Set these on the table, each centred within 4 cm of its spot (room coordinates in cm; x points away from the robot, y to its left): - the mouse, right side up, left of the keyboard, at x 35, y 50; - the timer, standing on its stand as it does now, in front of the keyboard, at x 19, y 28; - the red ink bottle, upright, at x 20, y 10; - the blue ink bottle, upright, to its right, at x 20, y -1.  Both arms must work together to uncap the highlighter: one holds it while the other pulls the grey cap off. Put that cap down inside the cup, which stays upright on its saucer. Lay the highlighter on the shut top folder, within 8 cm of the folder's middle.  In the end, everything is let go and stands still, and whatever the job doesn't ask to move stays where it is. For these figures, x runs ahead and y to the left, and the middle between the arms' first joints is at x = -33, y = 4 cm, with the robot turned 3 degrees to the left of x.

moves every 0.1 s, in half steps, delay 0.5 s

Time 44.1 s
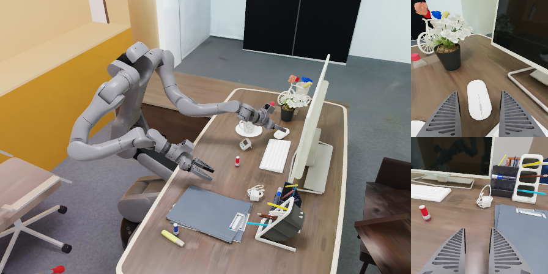C534 R508789587583553485483499401053e357747585 L614792704568557546557498418089e478751697

R461502444501520497500e469492539 L490484498503506496500
R455502436501522497500 L492484498501506497500
R468502456499514498500 L493492499
R468502456499516498500 L495490498502504499500
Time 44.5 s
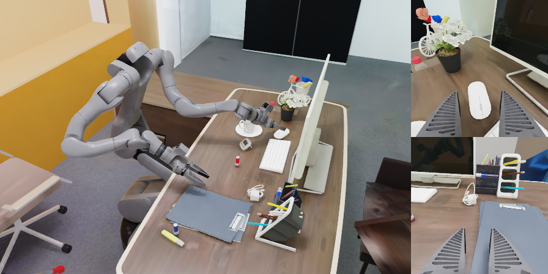C534 R501790577582552475472499404053e349745590 L612789703569555546556499417089e476752697

R462502441499520498500 L495488496504504498500
R455502431499522498500 L495486498504504498500
R468502452500516500500 L495490498
R468502452500516500500 L496492500501504497500
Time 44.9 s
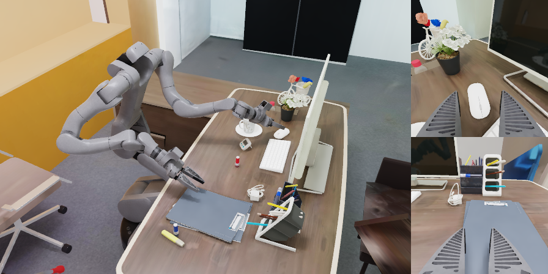C534 R494790567579551466461499408053e344742596 L611786703572554544553498415089e473754697

R460502442499518498500 L496490500501506497500
R455504436501522497500 L494490501504504498500
R467504454499516498500e494502531 L496494500
R468502453499514498500e498504530 L497496499502504499500
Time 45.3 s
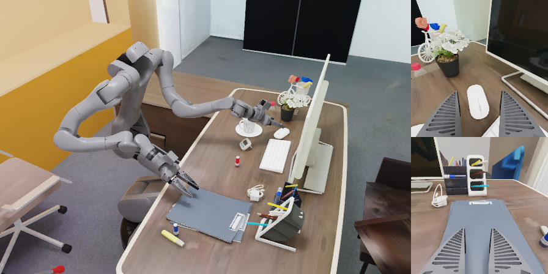C534 R488790557575549456450499413053e340741600 L610783702574552543551499414089e472755697

R461502444499518498500 L497492499
R454500434499522498500 L496492500502504499500
R468500452499516498500 L497494499
R470502457499514498500 L496496502502502499500
